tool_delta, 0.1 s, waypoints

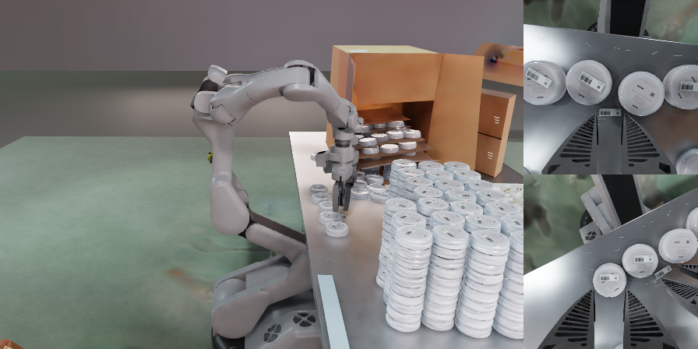R 292 694 1559, 1 100 0, 46 -1 89, 52. L 341 757 1704, 0 100 0, -10 0 99, 44. Base. Camera 809, 0 34 94, 100 0 0

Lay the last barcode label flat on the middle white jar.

R500500500501500501501 L500498502500500502499
